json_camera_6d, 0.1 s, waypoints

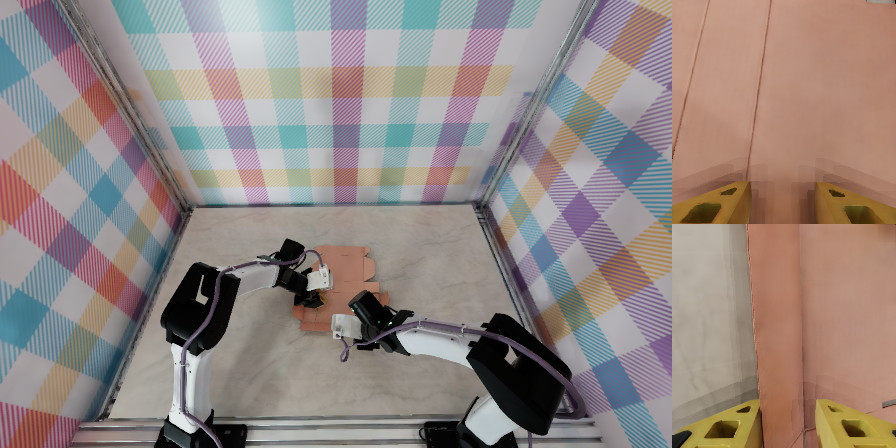R 64 294 842, -28 28 92, 7 -95 32, 24. L -41 221 918, 65 47 59, 3 77 -64, 29. Camera 860, -1 -64 -77
{"right": {"position": [0.064, 0.294, 0.842], "rotation": [-0.957, -0.157, -0.243, 0.074, -0.946, 0.316], "gripper": 0.024}, "left": {"position": [-0.041, 0.221, 0.918], "rotation": [0.758, -0.438, -0.483, 0.032, 0.765, -0.643], "gripper": 0.029}}

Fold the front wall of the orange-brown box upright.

{"right": {"position": [0.062, 0.294, 0.835], "rotation": [-0.954, -0.173, -0.245, 0.048, -0.895, 0.443], "gripper": 0.024}, "left": {"position": [-0.044, 0.225, 0.919], "rotation": [0.768, -0.440, -0.465, 0.038, 0.757, -0.653], "gripper": 0.030}}
